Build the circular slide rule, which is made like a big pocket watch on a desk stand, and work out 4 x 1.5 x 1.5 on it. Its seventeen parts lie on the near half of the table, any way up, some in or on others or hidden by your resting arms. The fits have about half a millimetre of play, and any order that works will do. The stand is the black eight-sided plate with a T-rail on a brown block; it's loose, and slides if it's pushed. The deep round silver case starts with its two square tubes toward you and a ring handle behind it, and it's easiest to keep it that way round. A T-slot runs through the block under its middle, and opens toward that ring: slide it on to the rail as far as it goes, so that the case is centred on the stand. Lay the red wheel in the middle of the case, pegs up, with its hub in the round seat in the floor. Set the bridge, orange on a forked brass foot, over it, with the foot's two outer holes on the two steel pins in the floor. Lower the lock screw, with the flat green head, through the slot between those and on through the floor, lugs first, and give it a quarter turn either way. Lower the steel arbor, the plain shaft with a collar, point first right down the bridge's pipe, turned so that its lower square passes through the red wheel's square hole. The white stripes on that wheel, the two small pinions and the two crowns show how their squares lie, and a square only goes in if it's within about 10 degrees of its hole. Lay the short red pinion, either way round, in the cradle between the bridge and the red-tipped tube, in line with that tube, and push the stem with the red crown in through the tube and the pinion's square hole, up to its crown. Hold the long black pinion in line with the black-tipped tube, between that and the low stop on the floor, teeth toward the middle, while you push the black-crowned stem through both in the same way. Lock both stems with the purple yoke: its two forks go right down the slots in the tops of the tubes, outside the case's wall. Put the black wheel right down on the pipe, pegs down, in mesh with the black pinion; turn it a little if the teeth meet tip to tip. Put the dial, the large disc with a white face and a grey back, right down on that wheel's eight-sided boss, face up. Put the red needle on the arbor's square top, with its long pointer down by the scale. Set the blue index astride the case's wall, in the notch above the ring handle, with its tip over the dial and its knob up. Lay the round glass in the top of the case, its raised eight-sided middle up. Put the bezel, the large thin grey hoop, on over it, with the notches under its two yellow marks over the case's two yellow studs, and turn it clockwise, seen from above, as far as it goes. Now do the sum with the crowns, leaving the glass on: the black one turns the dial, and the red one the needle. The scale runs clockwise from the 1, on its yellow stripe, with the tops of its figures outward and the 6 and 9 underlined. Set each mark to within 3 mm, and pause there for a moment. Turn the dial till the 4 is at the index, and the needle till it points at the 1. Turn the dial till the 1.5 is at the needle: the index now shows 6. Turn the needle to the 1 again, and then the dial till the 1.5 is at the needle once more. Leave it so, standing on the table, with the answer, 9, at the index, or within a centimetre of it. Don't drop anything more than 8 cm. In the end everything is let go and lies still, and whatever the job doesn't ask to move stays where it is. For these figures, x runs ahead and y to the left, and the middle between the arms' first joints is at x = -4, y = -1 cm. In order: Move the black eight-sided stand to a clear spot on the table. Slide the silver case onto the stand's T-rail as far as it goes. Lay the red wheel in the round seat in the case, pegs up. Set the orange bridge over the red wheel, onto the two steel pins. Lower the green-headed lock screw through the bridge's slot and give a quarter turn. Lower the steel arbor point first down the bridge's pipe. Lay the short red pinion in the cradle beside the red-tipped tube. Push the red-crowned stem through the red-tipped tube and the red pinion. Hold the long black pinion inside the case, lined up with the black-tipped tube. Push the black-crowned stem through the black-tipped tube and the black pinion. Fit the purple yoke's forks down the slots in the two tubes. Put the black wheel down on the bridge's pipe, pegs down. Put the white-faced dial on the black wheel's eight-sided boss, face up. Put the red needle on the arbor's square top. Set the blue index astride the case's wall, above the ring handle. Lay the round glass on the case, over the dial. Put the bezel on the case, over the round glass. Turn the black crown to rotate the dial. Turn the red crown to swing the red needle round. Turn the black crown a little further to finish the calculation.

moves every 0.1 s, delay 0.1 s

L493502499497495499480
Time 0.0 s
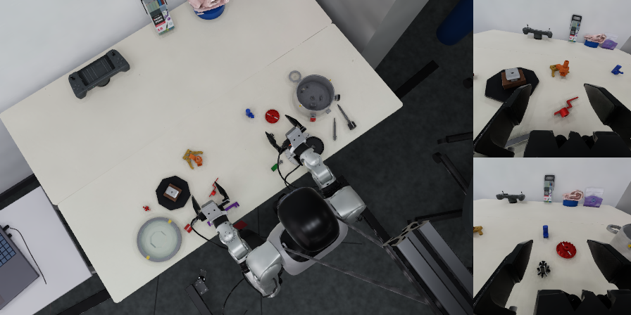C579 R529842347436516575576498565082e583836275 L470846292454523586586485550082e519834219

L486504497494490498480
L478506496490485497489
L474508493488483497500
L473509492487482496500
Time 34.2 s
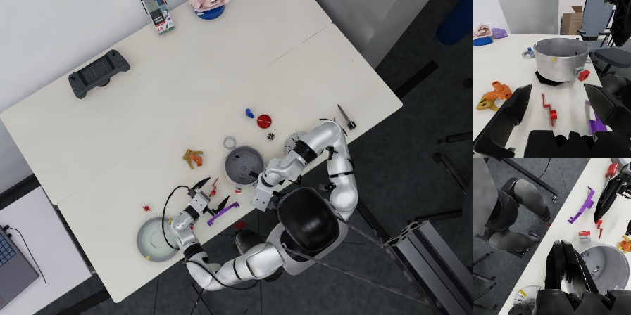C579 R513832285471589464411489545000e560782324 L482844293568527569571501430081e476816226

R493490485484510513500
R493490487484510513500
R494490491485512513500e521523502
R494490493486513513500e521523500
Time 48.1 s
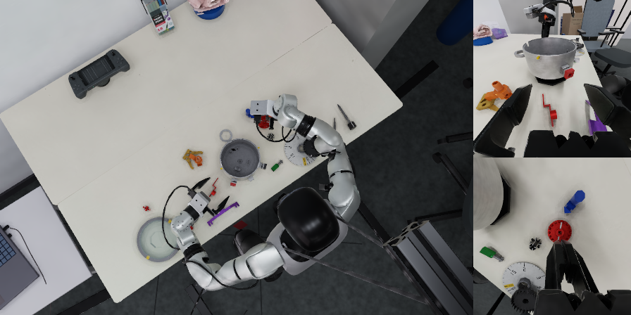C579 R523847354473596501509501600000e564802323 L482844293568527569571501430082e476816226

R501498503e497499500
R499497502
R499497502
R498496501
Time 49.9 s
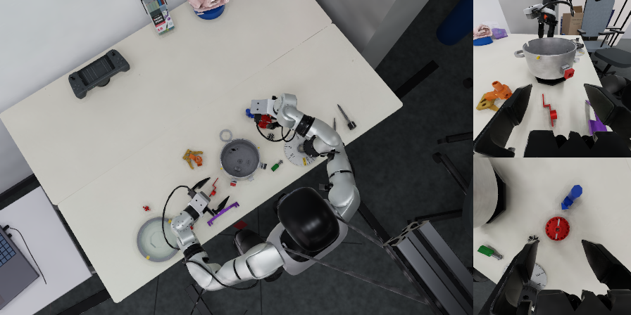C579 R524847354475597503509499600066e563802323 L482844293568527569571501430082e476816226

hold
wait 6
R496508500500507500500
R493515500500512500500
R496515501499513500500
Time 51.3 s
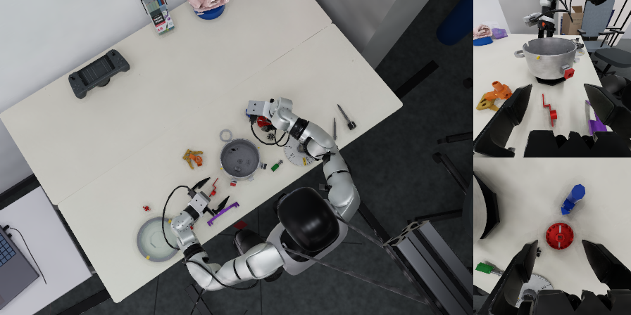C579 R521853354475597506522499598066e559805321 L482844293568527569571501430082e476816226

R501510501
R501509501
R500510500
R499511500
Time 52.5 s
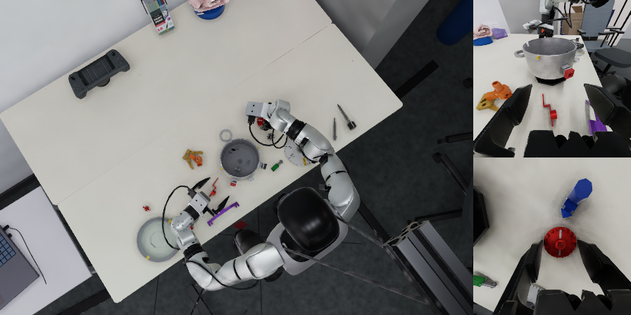C579 R520857355475597507523499597051e556806320 L482844293568527569571501430082e476816226

R501502499
R501502499
R501502499
R501502499
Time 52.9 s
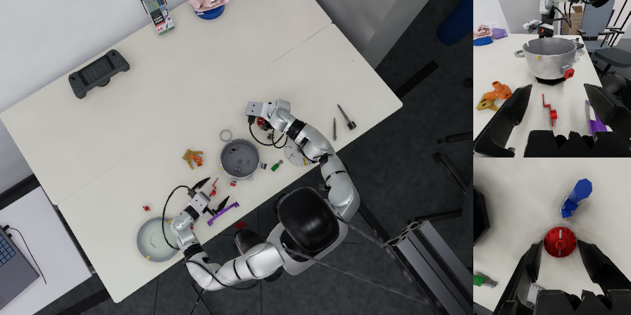C579 R520857355475597506523500597051e556806320 L482844293568527569571501430082e476815226

R501502499
hold
R501502499
R501494499 L496499505496497502460
R501487499 L492499509492493504460
R493474499500496500490 L489499514488490506462
R485463501501492500490 L488500516486488506482
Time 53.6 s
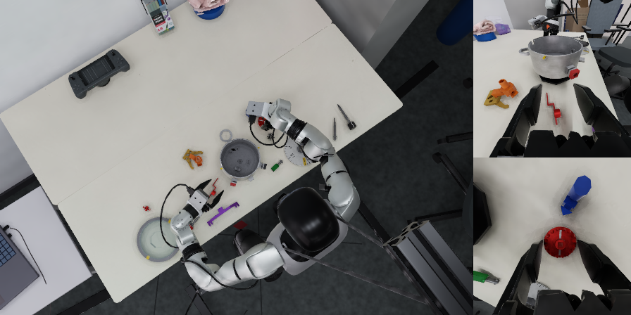C579 R520853354475597505523501597051e556804320 L479843295561534571576499435037e475813226

R488472500501493500490 L493501511490492504493
R489476498501491499490 L494501509490493504500
R483474494500487499490 L492501510490492504500
R479469495501486500490 L491499511490491505500
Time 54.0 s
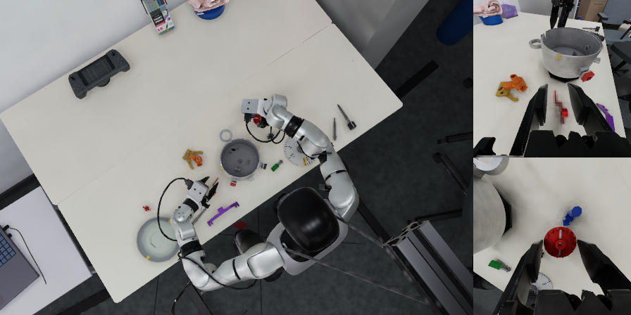C579 R514843353474597503511500599051e553798321 L476842299551547572582496443030e473809227

R481472489501484499490 L490500512489490505500
R482473485501482499490 L488500513487489505500
R485478487501485499490 L491501510489491504500
R484479483501483500490 L490502510488490505500
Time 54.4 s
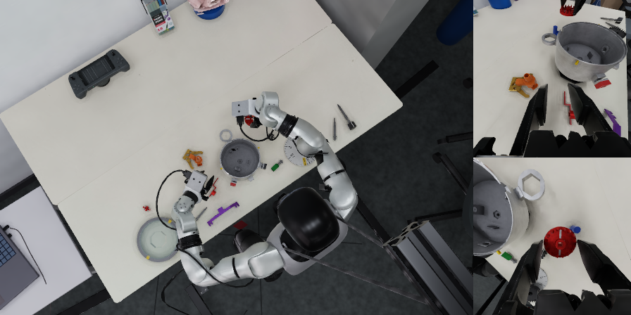C579 R507834349474597498491499600050e549792320 L472842304540559570589495454030e470806232

R483479478501481500490 L488501512486488505500
R487483483501485500490 L491499510490491504500
R488485480501484500490e498485499 L490503508489491504500
R486485474501481500490e499484499 L487503510487489506500
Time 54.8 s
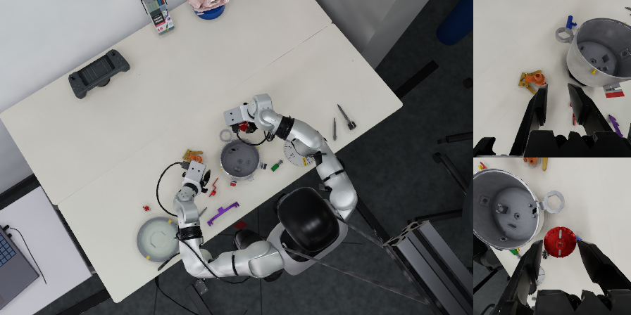C579 R503828343475597494474499596050e547789320 L469841307529570565593495464030e469804239

R485486463500477500490 L484499516485487508500
R487492459500477500490 L482502513483485508500
R492494472500485500490 L485504506488489505500
R495497472500487501490 L485504504489490505500
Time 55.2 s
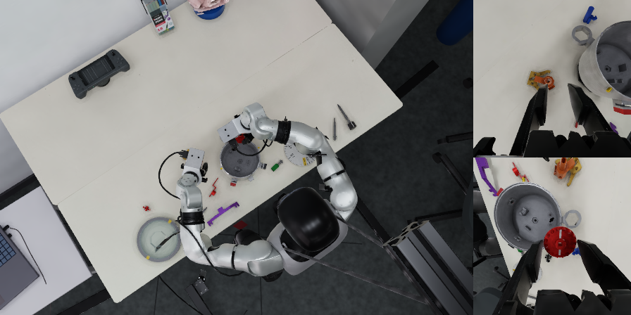C579 R498825331478597488449499586050e547786320 L466840313516581556597497477030e469801249

R496502468500486501490 L486502506490491506500
R496503466499486501490e503494501 L488499508491491506500
R498511473499490501490e502497501 L489501502494494504500
R500520477499492500490 L493500500497497502500
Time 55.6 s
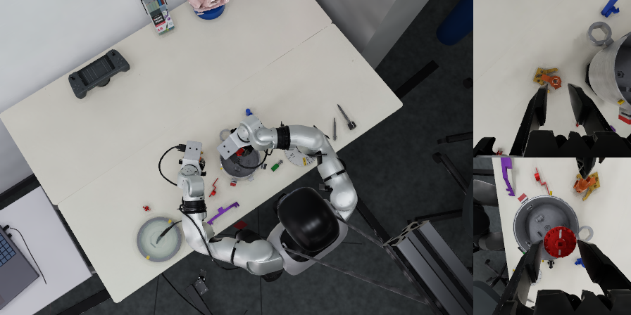C579 R497827321480597486437498578050e548787320 L463841315508587549599499486030e470799255

R500516485499495500490 L496499501
R499516493 L497497502
R498517498 L498497503
R498520499 L499497503
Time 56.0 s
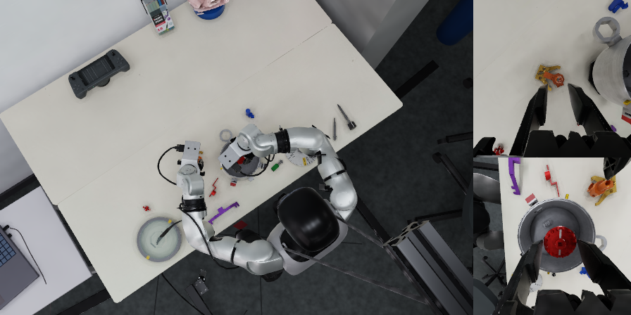C579 R498835317481597484434500575050e548789320 L462841315507587548599499487030e470799255

R497515500 L499498502
R497511502
R498508502
R498507502
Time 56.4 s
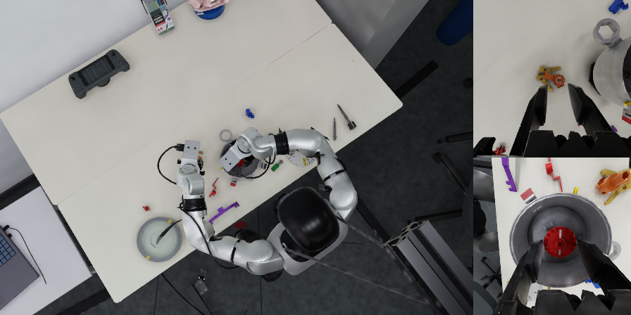C579 R498840317481597484433500574050e548792320 L462841315506587548599500487030e470799256

R498507501
R497507501
R497507501
R497505501
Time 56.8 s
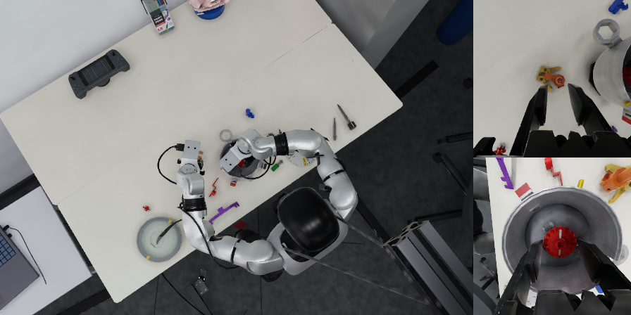C579 R498843317481597484433500574050e548794320 L462841315506587548599500486030e470799256

R498502502
R498499502
R498498501
R498498501
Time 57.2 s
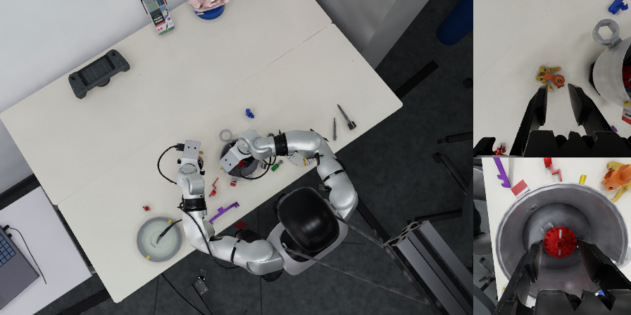C579 R498844317481597484433499574050e548795320 L462841315506587548599500486030e470799256

R498498501
R498499501
R498498500
R499499500
hold
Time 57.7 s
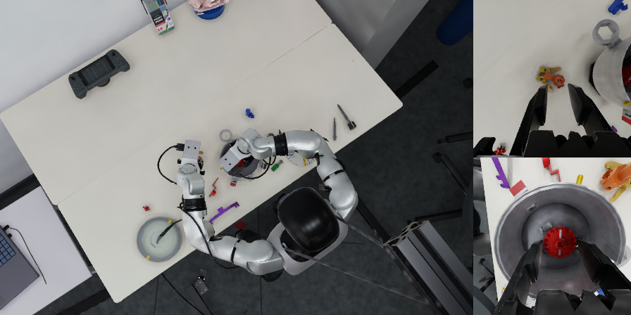C579 R498844318480597484434499575050e548795319 L462840315506587549599500486030e470799256

hold
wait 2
R501501499
R503501499
R504502499
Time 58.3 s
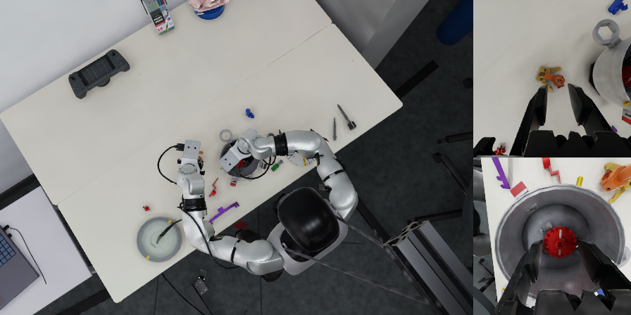C579 R498844317480597484433499575050e549795320 L462840315506587549599500486030e470799256

R504502499501501501490
R502501498
hold
hold
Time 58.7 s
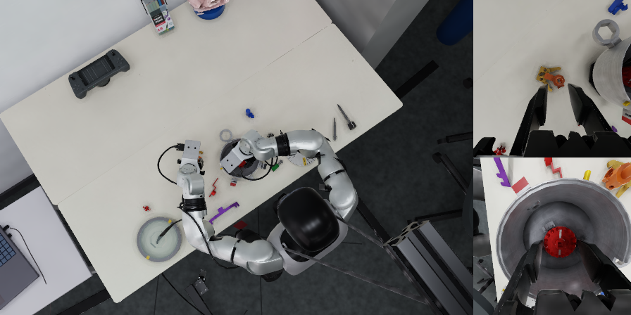C579 R499845317479597485434497575050e550796320 L462840315506587549599500486030e470799256

hold
R500503500
R500506500
R500507500
R500507500
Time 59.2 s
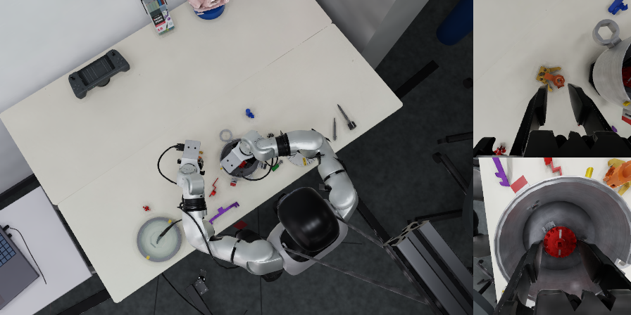C579 R499846317479597485434498575050e550797320 L462840315506587549599500486030e470799256

R500507500
R500506500
R500505500
R500504500
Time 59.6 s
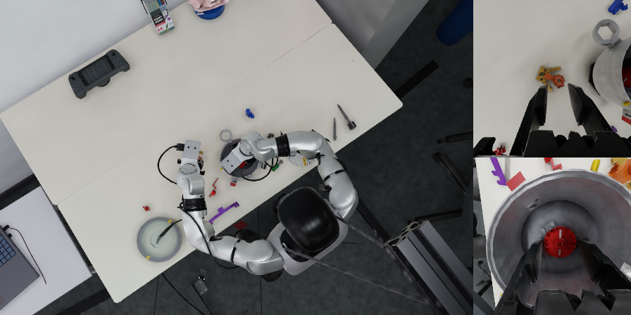C579 R499847317479596485435498576050e550798320 L462840315506587549599500486030e470799256

R500503500
R500503500
R500500500
R500500500500500500490
hold
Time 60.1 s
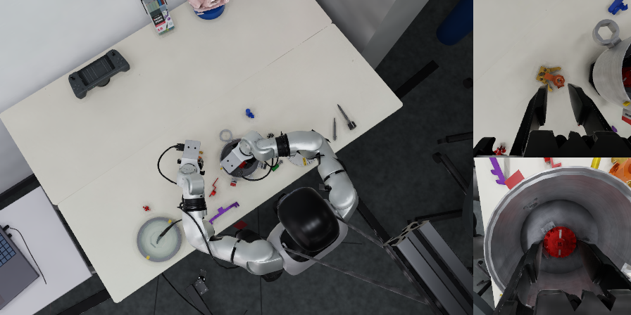C579 R499848317479596484434498575050e550798320 L462840315506587549599500486030e470799256

hold
R500500500500500500514
R500500500500500500505
hold
hold
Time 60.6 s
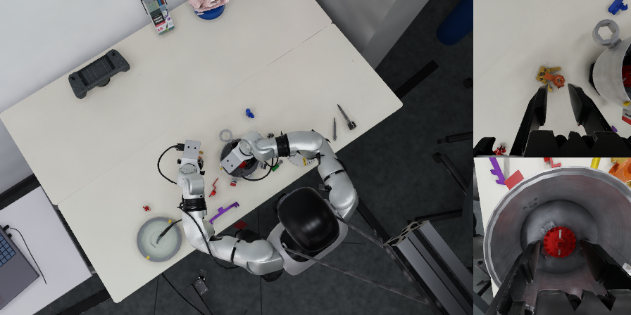C579 R499848317479596485434498576056e550798320 L462840315506587549599500486030e470799256

hold
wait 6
L501508500
L503515500
L503518500500499500500
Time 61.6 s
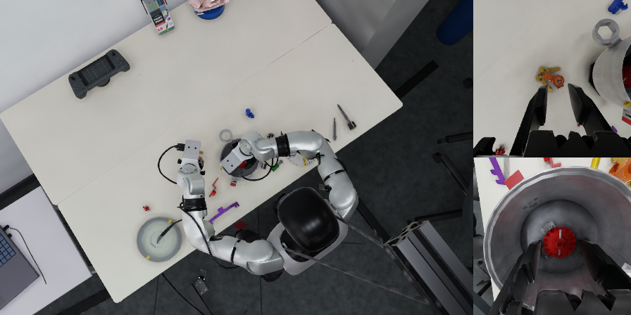C579 R499848317479596485434498576056e550798320 L463843315507587548599500486030e471800256

L502512500
L500510502
L500509503
L499511504
